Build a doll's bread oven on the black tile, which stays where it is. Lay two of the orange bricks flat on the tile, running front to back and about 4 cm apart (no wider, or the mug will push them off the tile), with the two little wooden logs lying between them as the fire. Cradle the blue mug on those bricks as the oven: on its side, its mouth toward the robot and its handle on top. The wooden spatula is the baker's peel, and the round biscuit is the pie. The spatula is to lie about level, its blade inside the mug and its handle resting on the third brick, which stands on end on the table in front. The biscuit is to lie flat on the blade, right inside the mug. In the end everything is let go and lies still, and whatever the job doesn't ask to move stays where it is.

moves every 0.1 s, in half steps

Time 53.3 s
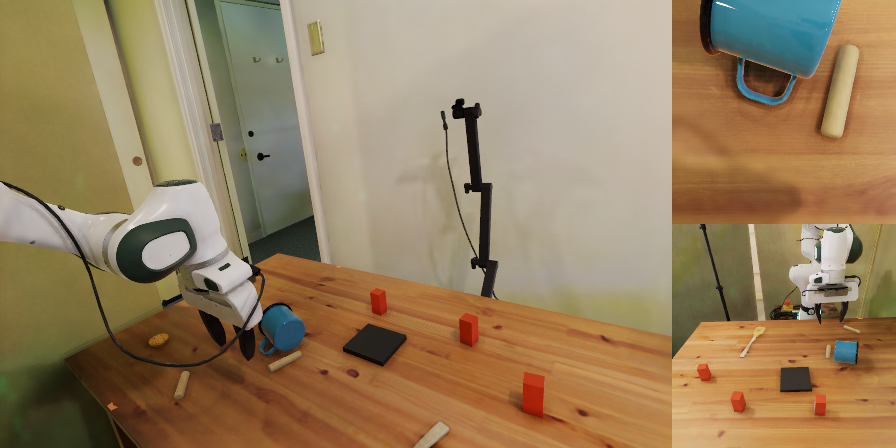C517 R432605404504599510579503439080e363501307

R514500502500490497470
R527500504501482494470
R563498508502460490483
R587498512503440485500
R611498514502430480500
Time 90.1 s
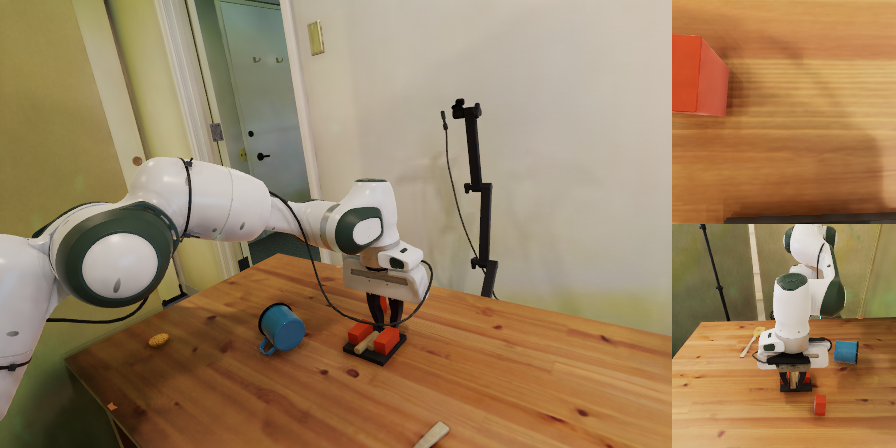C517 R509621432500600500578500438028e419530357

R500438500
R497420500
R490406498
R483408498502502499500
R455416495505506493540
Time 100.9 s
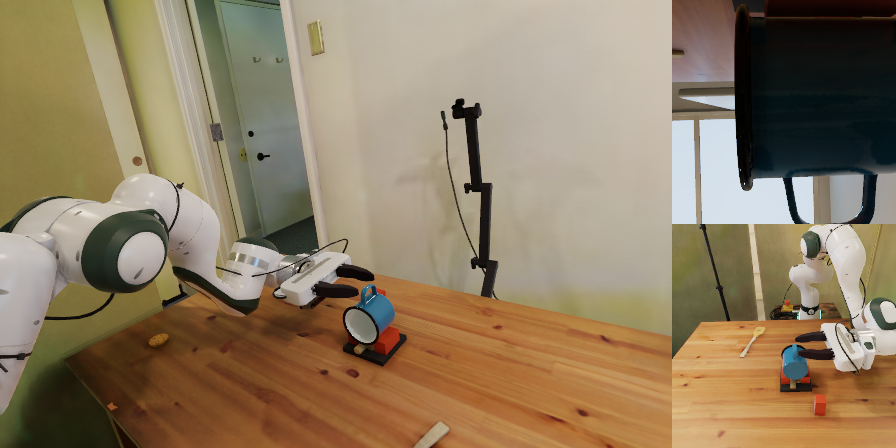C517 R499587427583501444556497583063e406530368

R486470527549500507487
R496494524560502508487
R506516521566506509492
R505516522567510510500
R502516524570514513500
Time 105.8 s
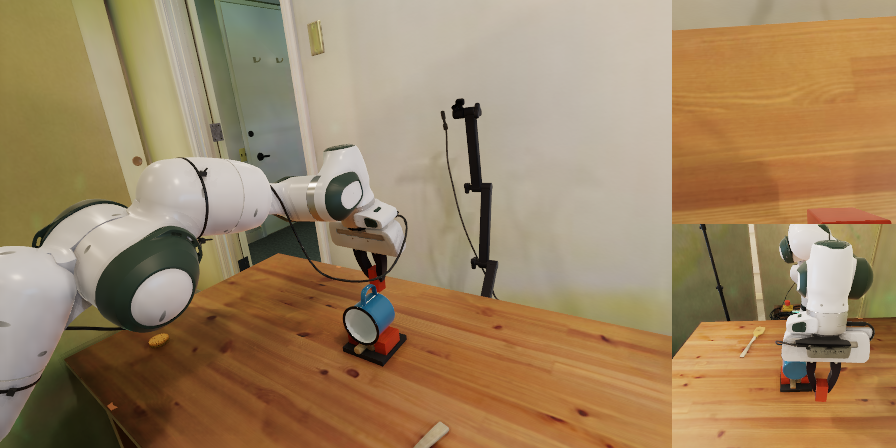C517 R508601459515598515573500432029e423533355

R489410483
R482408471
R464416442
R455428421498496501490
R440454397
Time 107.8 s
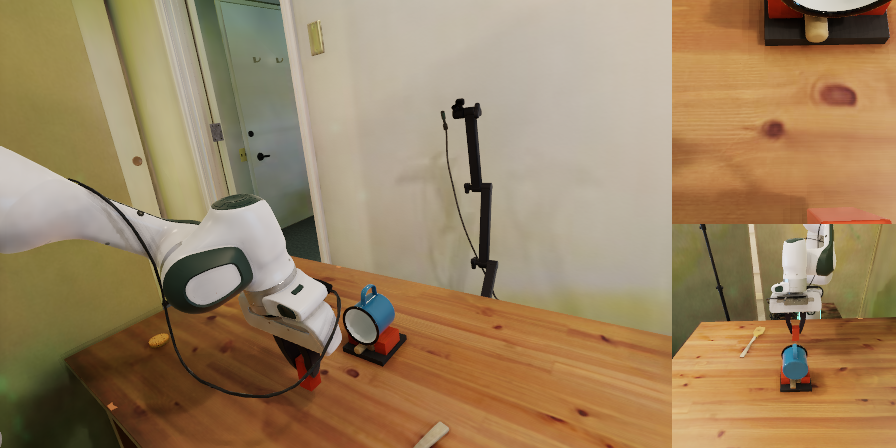C517 R468610389513598516578500438029e368501322

hold
hold
R497514500
R497526500
R497540500
R500544500
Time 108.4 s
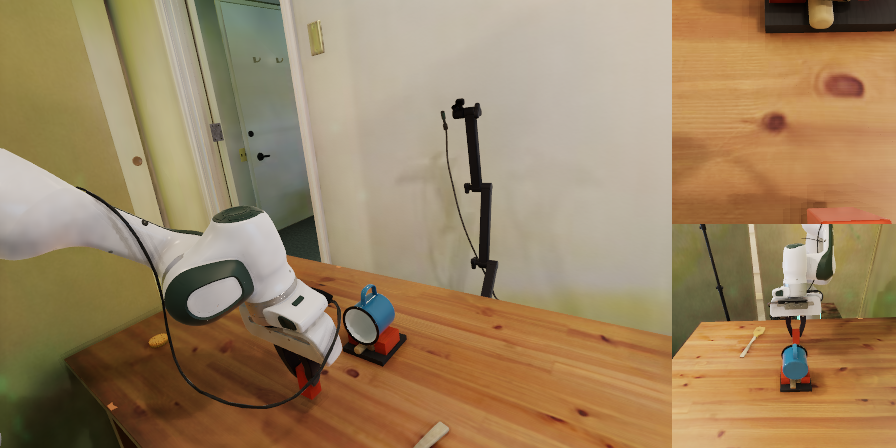C517 R467616389513598517578500438029e370501323

R500534500
R501522502
R501506502500502500514
R500502500500502500512
R500500500500500500508
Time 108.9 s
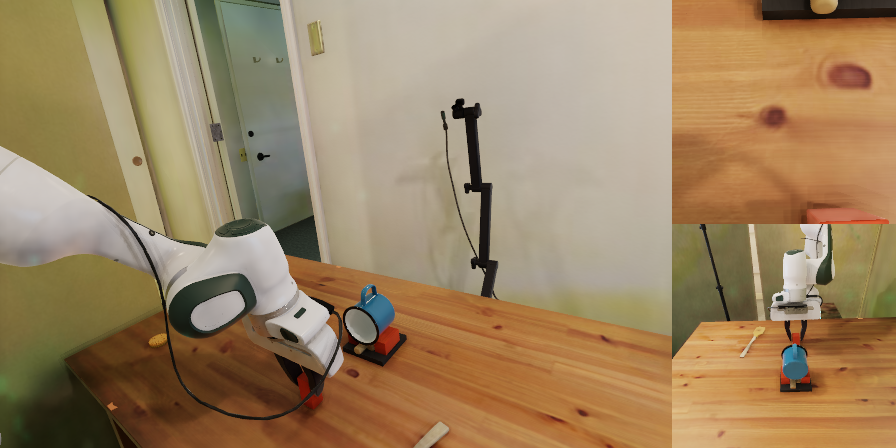C517 R467619389513598517578501437039e372501323

hold
hold
hold
R500486500
R499472498
R483440504497498500530
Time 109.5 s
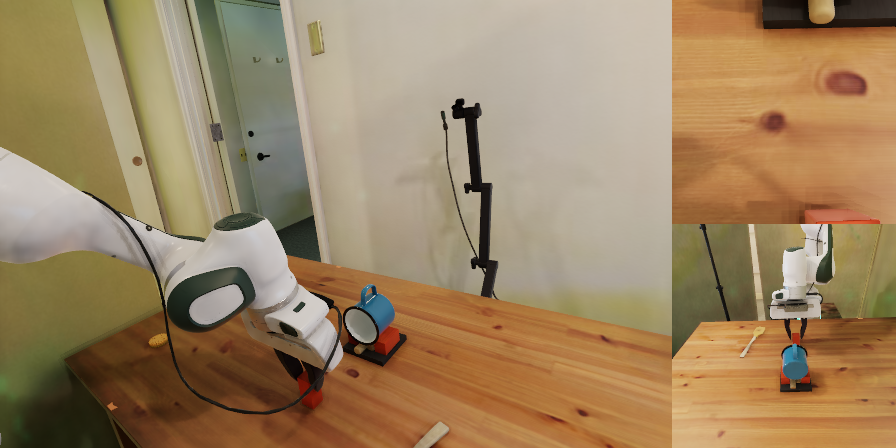C517 R467615389513598517578500438046e369501322

R468420508496494501530
R426436536493486501517
R397466554493478501500
R382488567492476499500
R387484560493476501500
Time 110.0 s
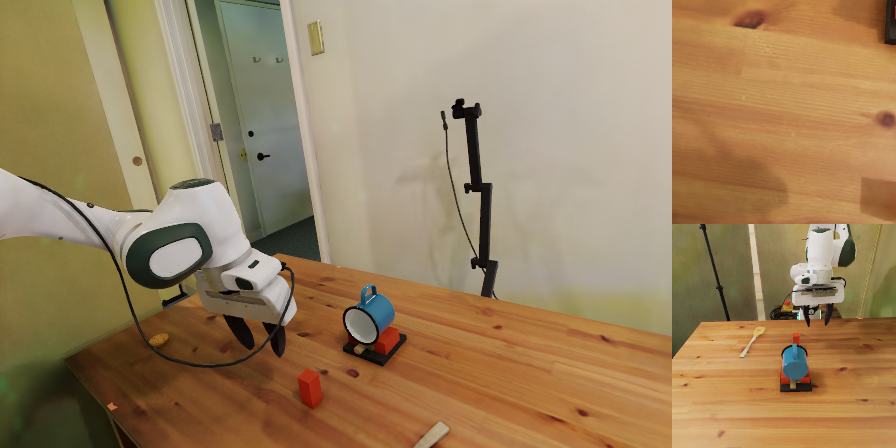C517 R445604402510599513588497452068e355502317

R387480560491476502500
R386480566491476502500
R388480565491476502500
R388480562493476501500
R389482563494476502500
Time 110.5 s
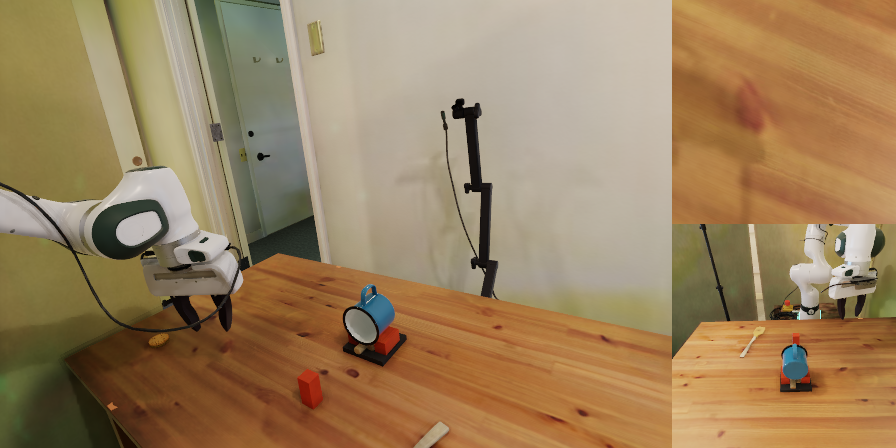C517 R414599419507599509597496475068e351503315

R388482565493476503500
R387492567493476503500
R390500568491476502500
R390522565491476502500
R393534565493476503500
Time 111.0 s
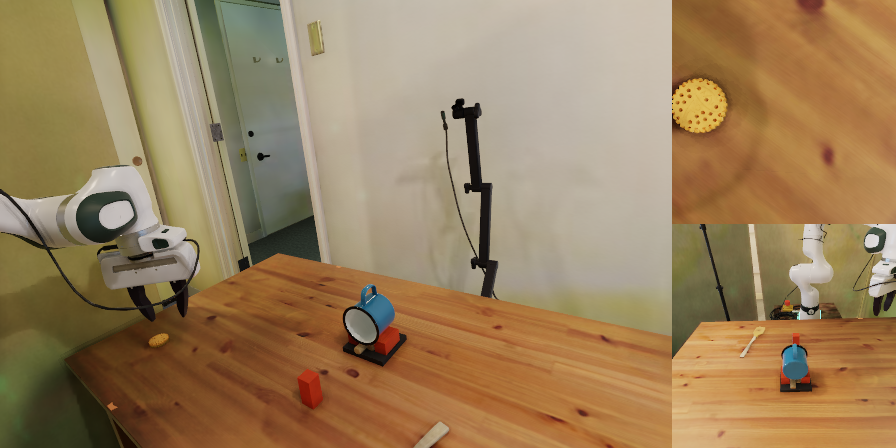C517 R384599436502600503600498499068e357502321

R408550558495480504500
R419556555496482501500
R439554542497486500500
R451546534498490501500
R473530521498494501500
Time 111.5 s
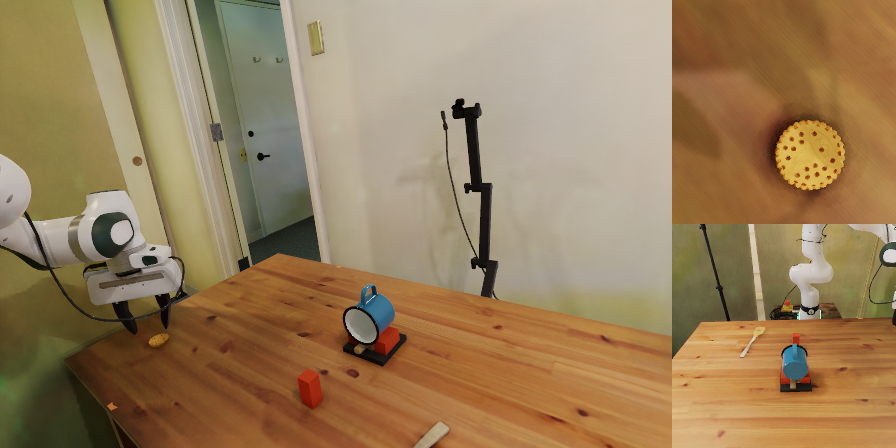C517 R366612446499600500599501513068e370503335

R480518513499496498500
R493506508
hold
hold
hold
R500512513
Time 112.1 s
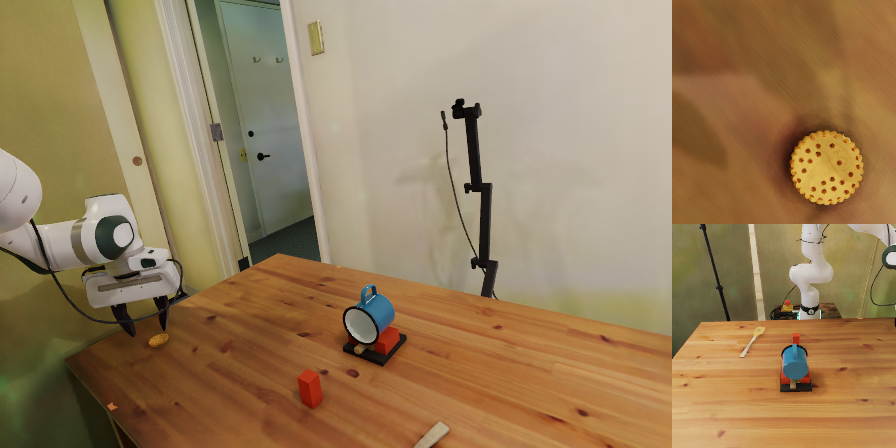C517 R364614448500600500599500514068e374504339

R497524525
R496544539
R497554544
R497546528
R498530510
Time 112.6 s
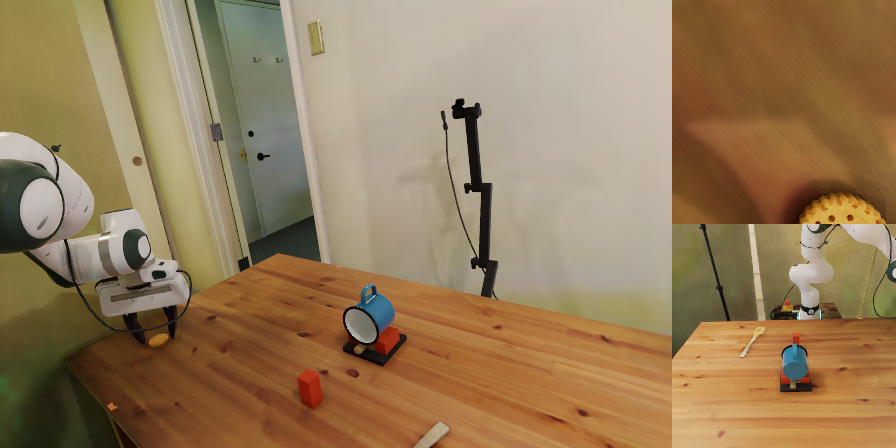C517 R363625455499600500599501514068e385509350

R502506499502500499495
R500500497500500500495
R502500499500500500490
R502500499500500500490
R500500497500500500490
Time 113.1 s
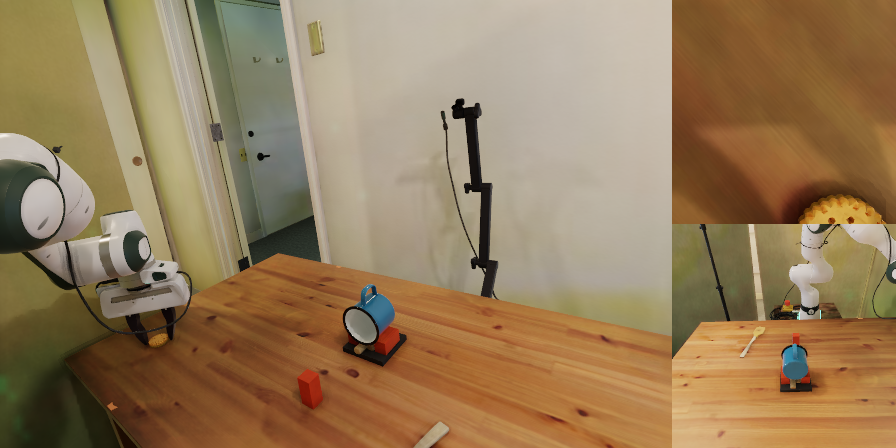C517 R363626455500600500599500514056e385509350

R500500497500500500490
R500498500500500500490
R500498500500500500490
R500500500500500500490
R500500500500500500495
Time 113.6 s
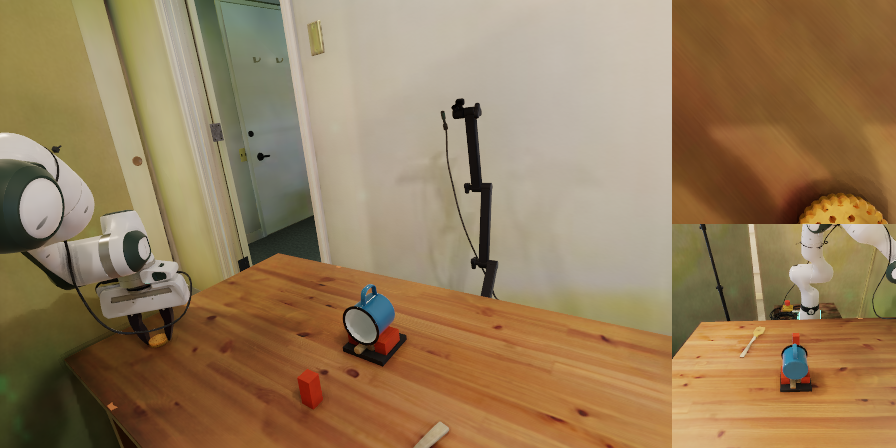C517 R363625455500600500599500514047e385509350

R500500500500500500495
R500484500500500500495
R500468500500500500505
R519444479499496498500
R536432461499492498500
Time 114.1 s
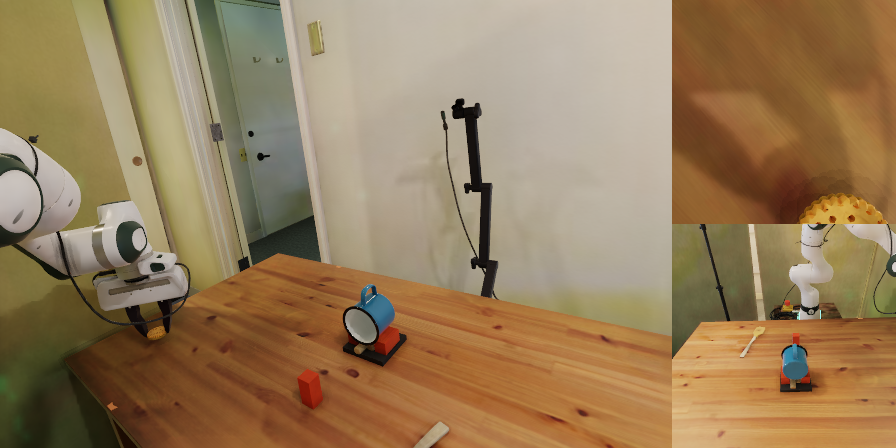C517 R366618453500600500599500516047e380507344

R570458428500484500500
R588490409500478500500
R602512397503478500500
R600504404503478500500
R594500404502478499500
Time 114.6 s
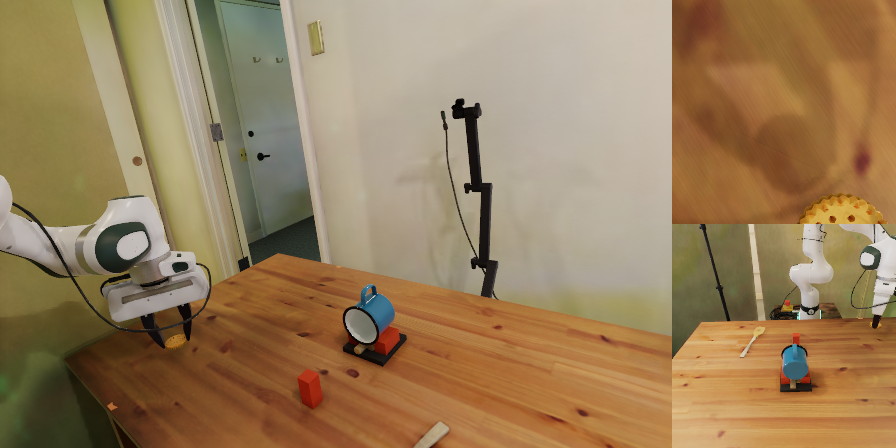C517 R390614430501600501594498535047e361502324

R594502404500478500500
R596504402500476500500
R599502403502476499500
R597502404502478499500
R596502402502478499500
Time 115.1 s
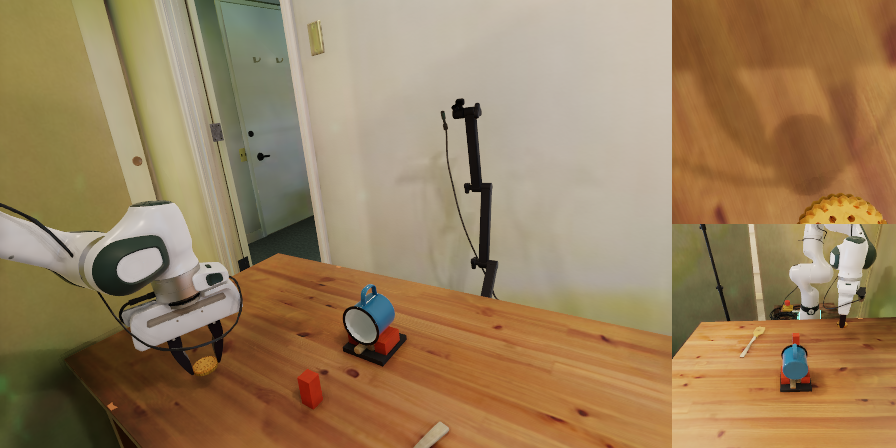C517 R416614405502600502584497554047e354502312

R599502403499476498500
R600502401499478498500
R599504403499478498500
R600502401500476497500
R600502401500476497500
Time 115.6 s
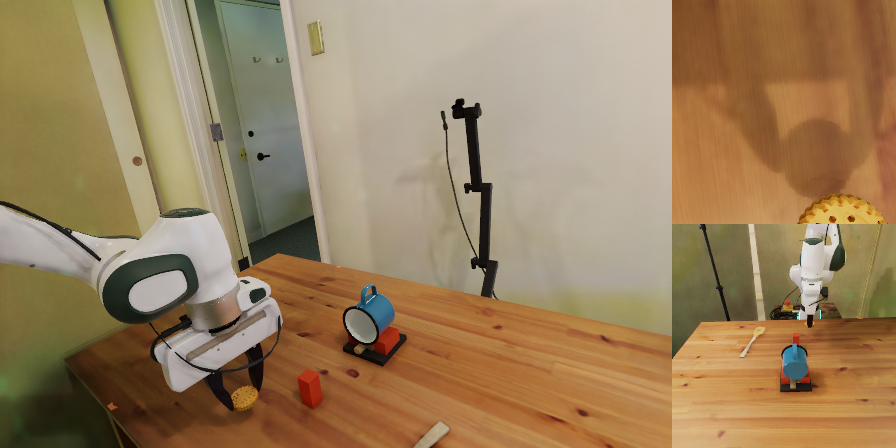C517 R442614379503600503571496571047e356503308

R600502401499478498500
R602504403499478498500
R604504406499478498500
R603502405499478498500
R602502403499476498500
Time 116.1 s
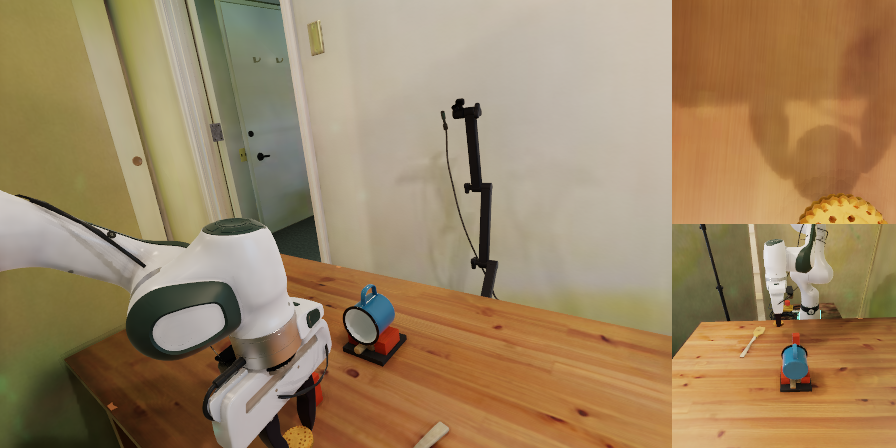C517 R468614354504600504554494584047e365501308

R597502410499478498500
R592504413497480500500
R576504431497482500500
R562502443497486500500
R536502466500492500500
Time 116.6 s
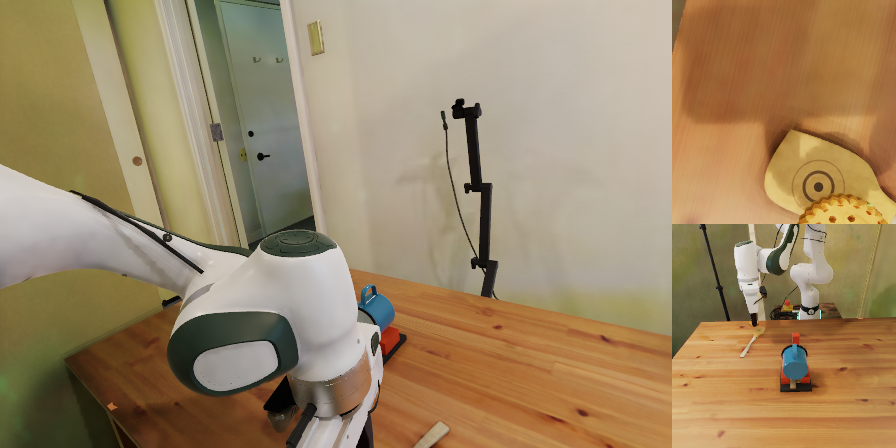C517 R488614335505600504541494591047e377501311

R524500478500496500500
R509502492
R505502496
R500504500
hold
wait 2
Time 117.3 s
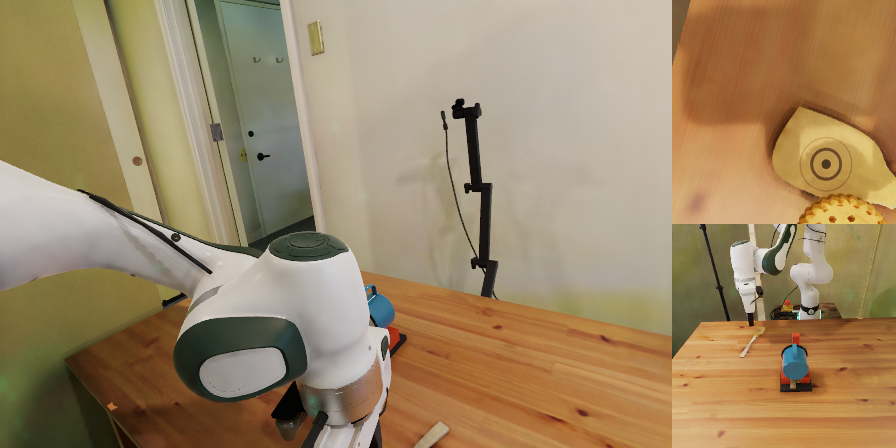C517 R489615333505600505539494592047e379501311

hold
hold
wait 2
R493506503
R485510507
R468520515
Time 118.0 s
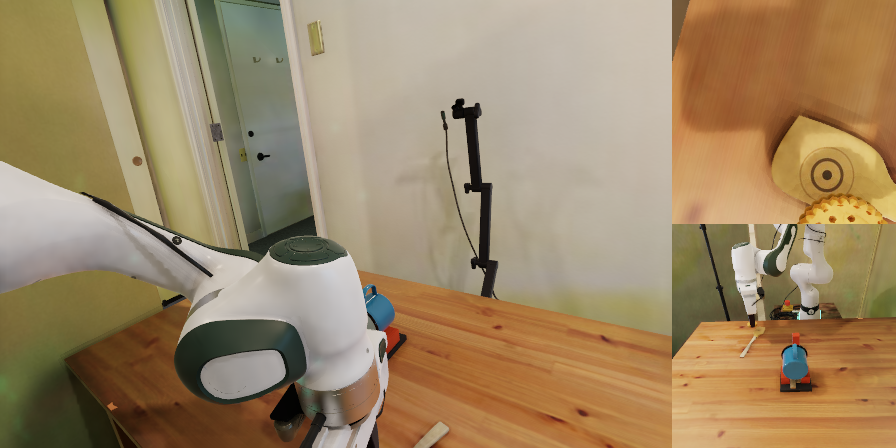C517 R488616334504600504539495592047e379501311

R459524520
R464528516
R478528510
R493522503
R497518503
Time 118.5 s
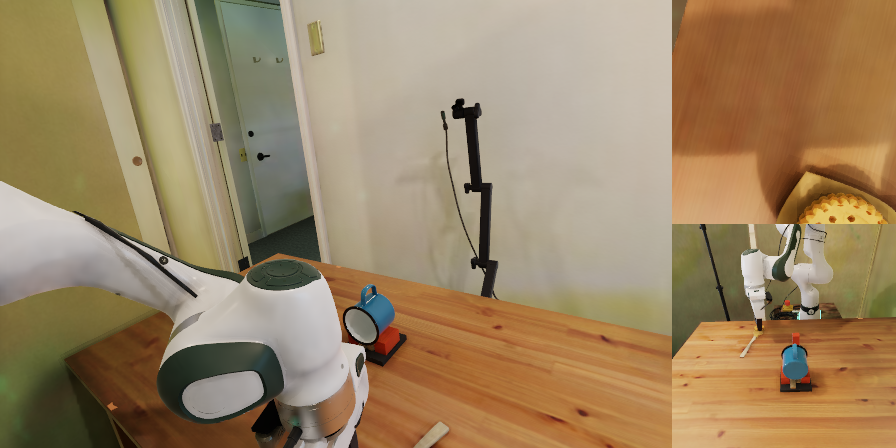C517 R481623337504600504539495592047e377501311

R501508502500500500514
R500502500500500500513
R501498502500500500508
hold
hold
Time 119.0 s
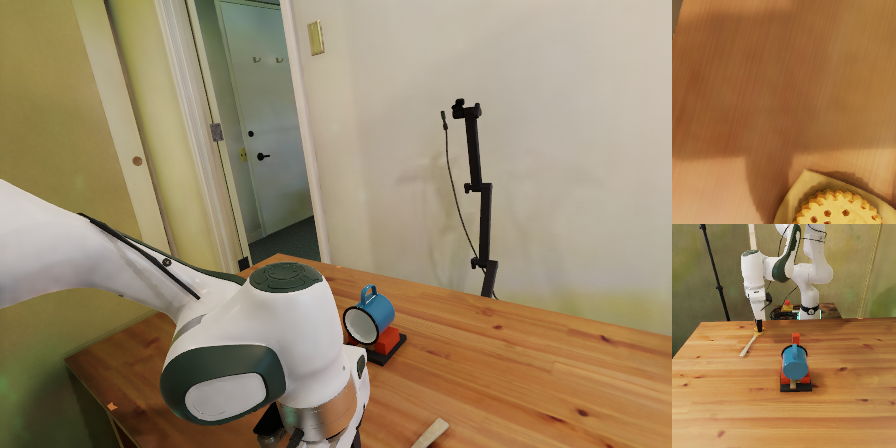C517 R482623337504600504539495592058e378501311

hold
R498486501
R499472498
R514458512497476500495
R530454522497452500495
R553472540496432501490
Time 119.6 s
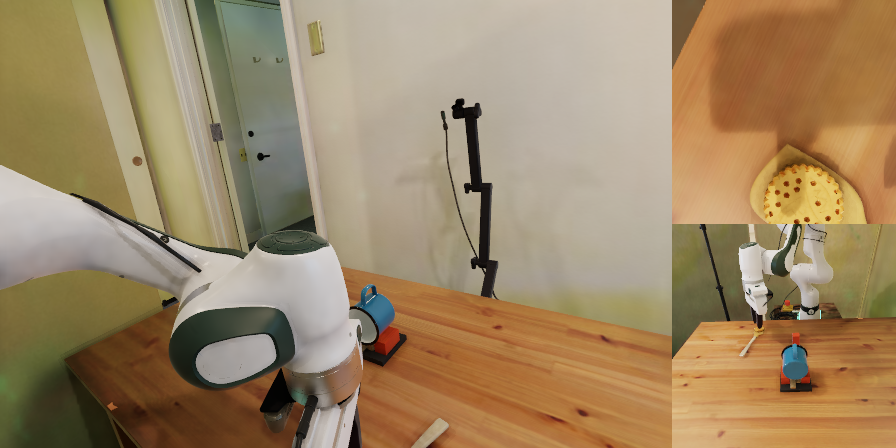C517 R486615341504600503515496599053e378501311

R565490543494418502490
R565500545495420504490
R559494542498426504490
R547488529500440503490
R537492524500454503494
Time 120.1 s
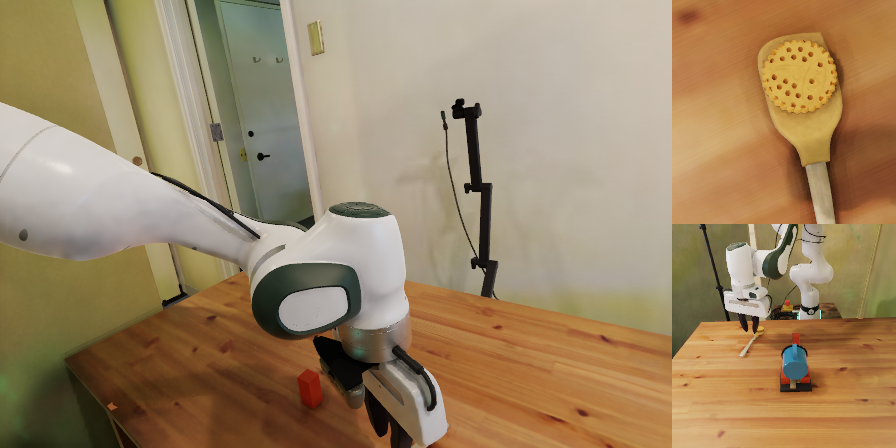C517 R500614351501600501451500587037e392503321

R524498517498470501500
R516500510498482501500
R505498503500492500500
hold
hold
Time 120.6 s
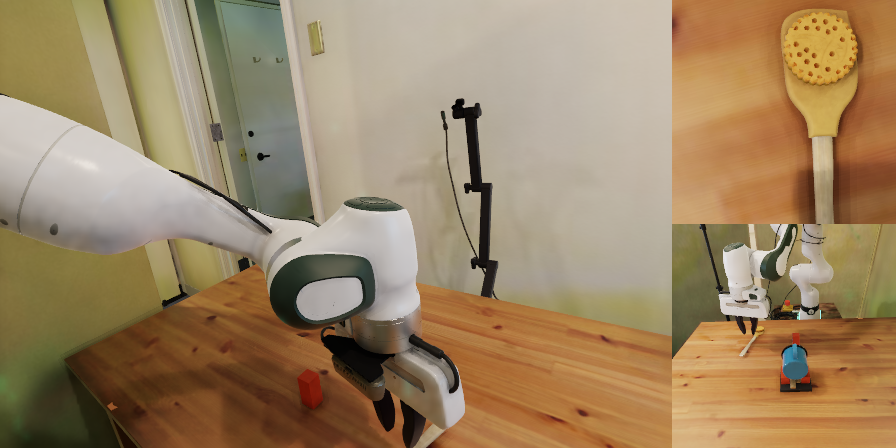C517 R503613353500600500441500581036e395504323

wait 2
R499514498
R499530498
R502552499
R503562500
R503546500
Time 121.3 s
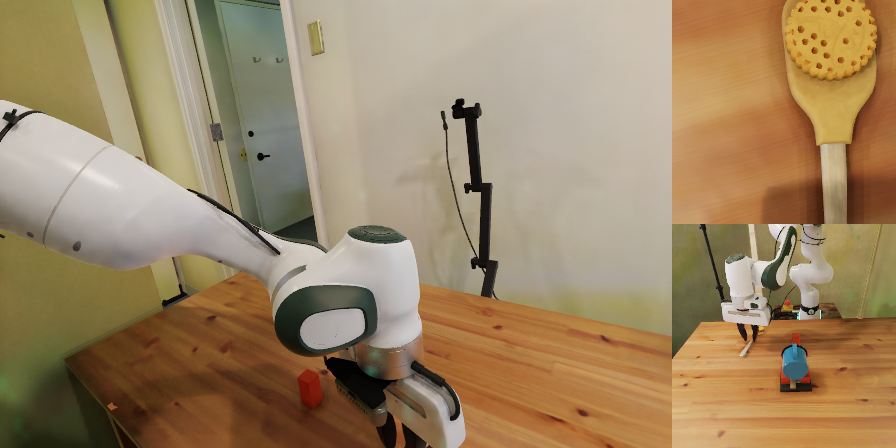C517 R503624353500600500441500581036e398506326

R503528500
R501506502500500500464
R501504502500500500464
R501502502500500500479
R501502502500500500488
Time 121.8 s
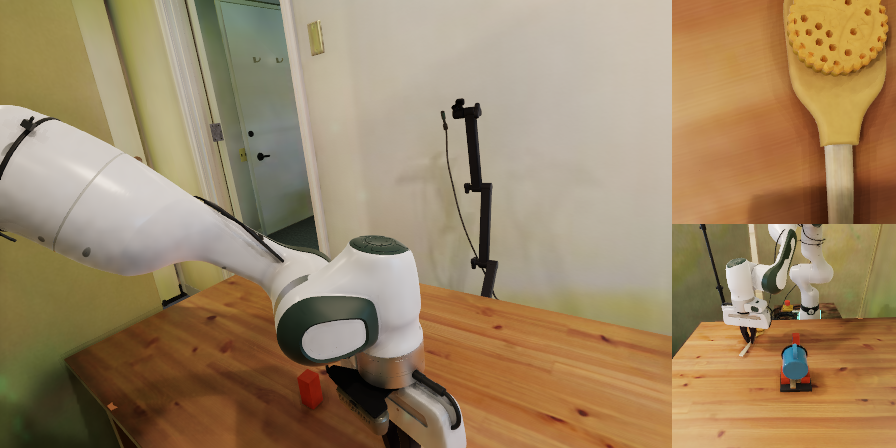C517 R503626353500600500441500581013e399506326

R501502502500500500488
R501502502500500500488
R501490502
R500478500
R495446504500510500490
R488424504500518500490
R475424517498544501490
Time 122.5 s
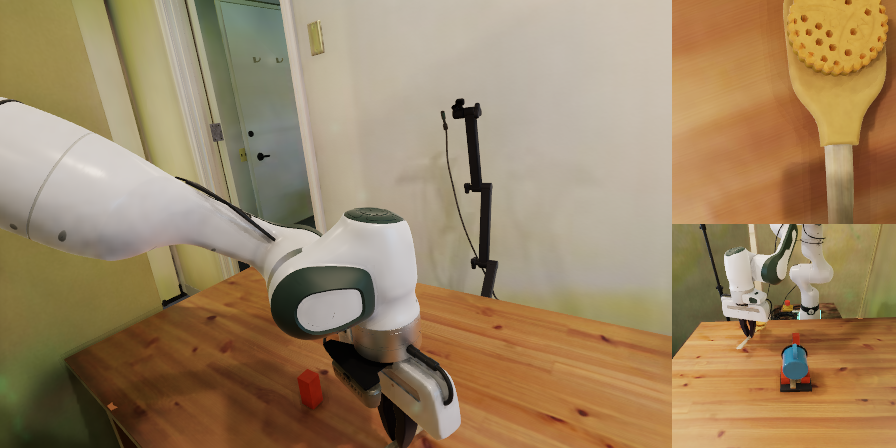C517 R502615354500600501452499588013e395505324

R464444526498570501490
R462460533496578501490
R461462531497578500490
R461462529497578500490
R460466530497580500490
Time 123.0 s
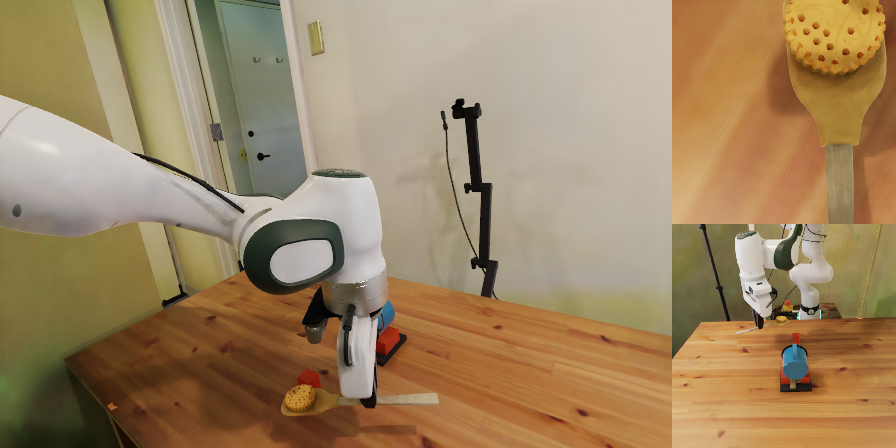C517 R493604363499600500523500597013e387502320

R461474531496580501490
R463478530497580500490
R463486530497580500490
R460488530497580500490
R461494529496580498490
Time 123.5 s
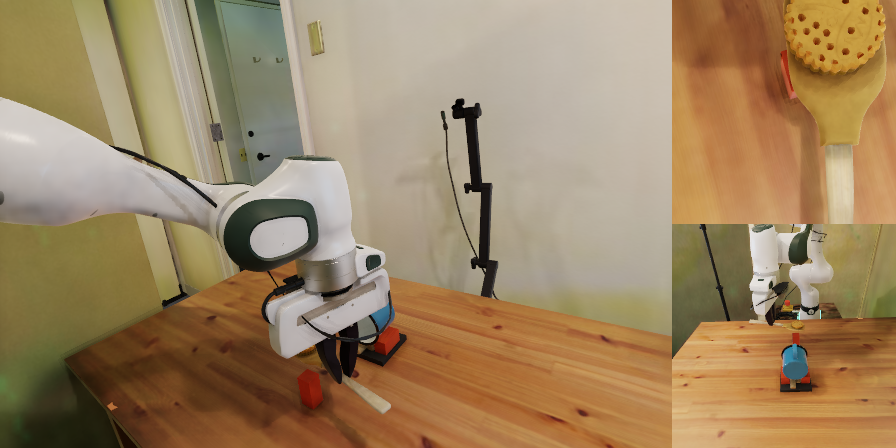C517 R483600372498600499584502553013e383501318

R463498530496580498490
R461504529496580498490
R463506530496580498490
R464508529496578498490
R464510529496578498490
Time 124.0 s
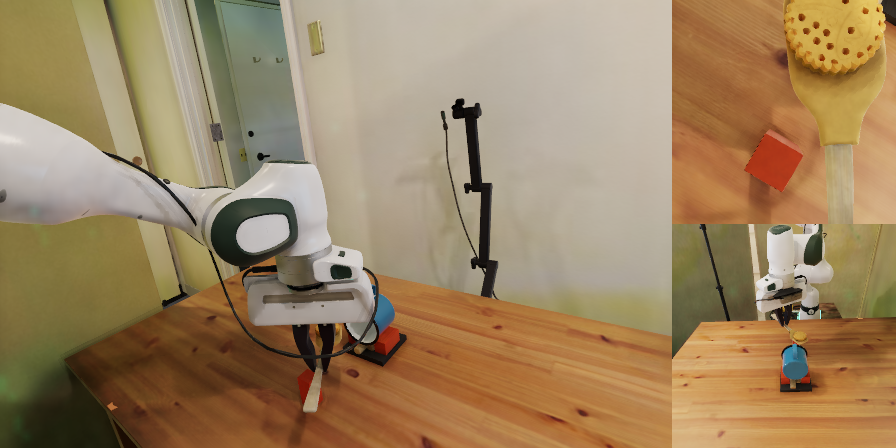C517 R474602380497600498598502480013e380501319

R467512526497572497490
R469514525497566497490
R474510518499552498490
R480508516499540498490
R489502509499528498490
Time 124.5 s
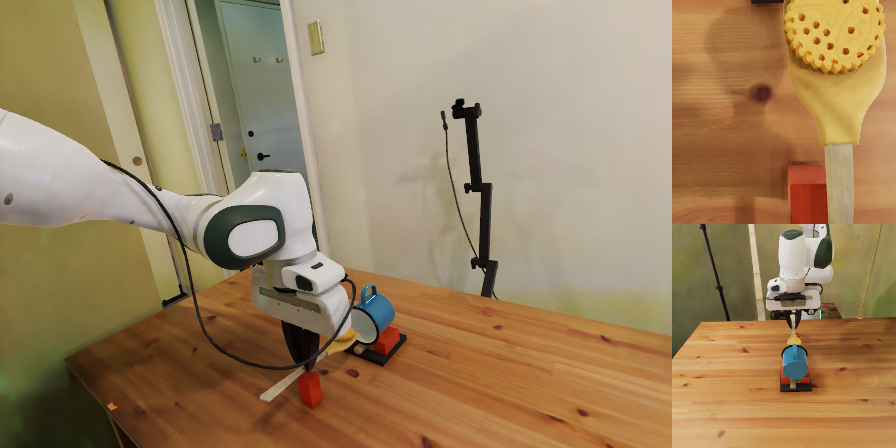C517 R467605386497600497576501435013e379501320

R491502505499516498490
R497500500500506500490
hold
hold
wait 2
R508502509
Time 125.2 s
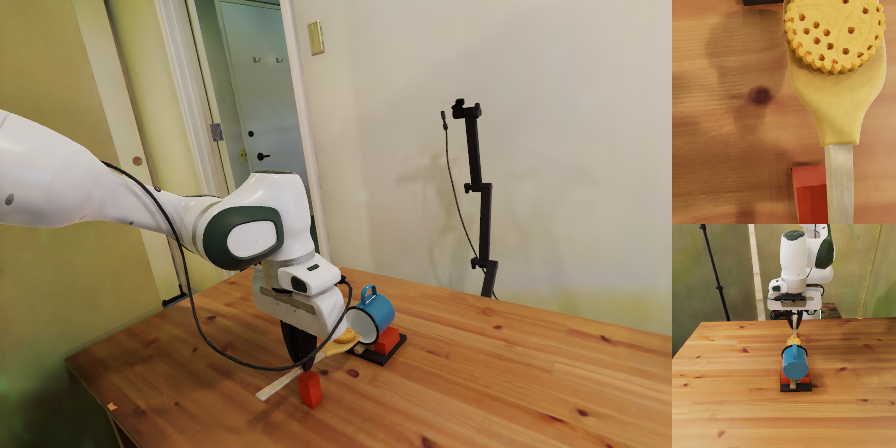C517 R467606387497600497573500432013e380501321

R515506519
R526510533
R531514539
R534508542
R533506541
